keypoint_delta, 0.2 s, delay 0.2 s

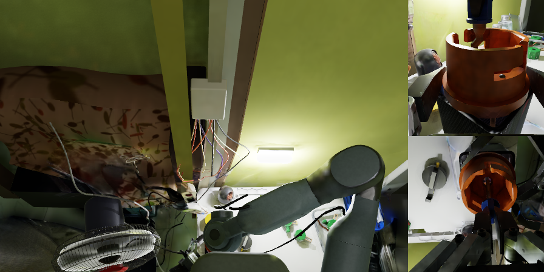R 48 1128 255, -2 98 21, -100 -1 -3, 6. L 51 1190 252, 75 8 65, 65 0 -76, 82. Camera 1300, 0 87 49, 100 0 0

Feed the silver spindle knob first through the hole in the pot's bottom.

R500508493495500499507500499 L500500500474500530527500469
